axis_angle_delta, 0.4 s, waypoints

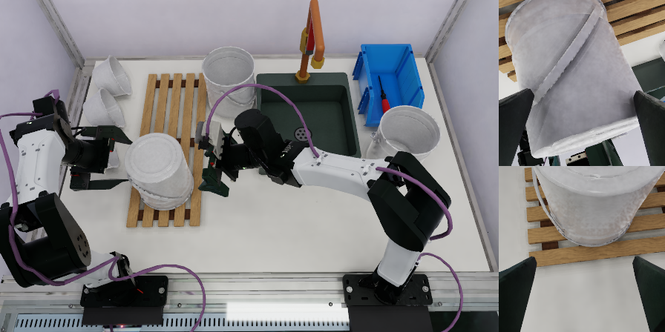R 251 117 155, 10 91 -41, 99 -11 1, 87. L 281 313 146, 29 -27 -92, 94 -9 33, 87. Camera -171 1 943, 48 1 -88, 0 -100 -1

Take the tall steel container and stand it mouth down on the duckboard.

right position: -0.3 -1.9 0.5; rotation: -0.70 0.71 0.11 1.6; gripper: 8.7
left position: -0.4 0.6 -2.0; rotation: -0.55 0.78 -0.31 2.5; gripper: 8.7
